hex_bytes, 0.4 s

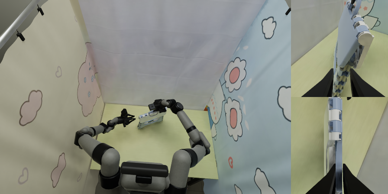R 94 1124 627, -51 86 2, -35 -23 91, 9. L -62 1191 596, 92 25 31, 35 -13 -93, 24. Camera 1408, 2 83 56, 100 -3 0

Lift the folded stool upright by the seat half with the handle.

7CC8EF83B8B17E486DFFF800800800800800800BB7
